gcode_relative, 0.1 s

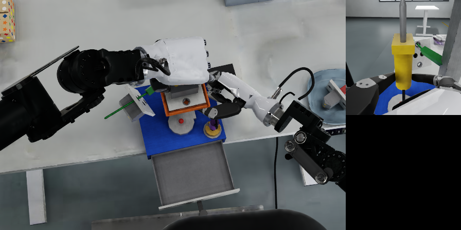R 425 -28 170, -17 97 -14, 98 17 -1, 21, tips -15 123 191, -16 172 200, -26 128 150, -48 134 144, -69 139 137. L 414 -1 304, -19 -5 -98, 19 -98 2, 51, tips 57 120 194, 59 192 202, 60 136 146, 80 139 136, 101 145 128. Camera 95 35 1181, 29 -1 -96, -5 -100 0

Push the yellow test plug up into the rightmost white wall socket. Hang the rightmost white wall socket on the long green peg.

T1 G91 G1 X-0.7 Y2.6 Z0.6 A0.0 B0.0 C0.0 S1.9
T2 G91 G1 X0.0 Y0.0 Z0.0 A0.0 B0.0 C0.0 S34.3
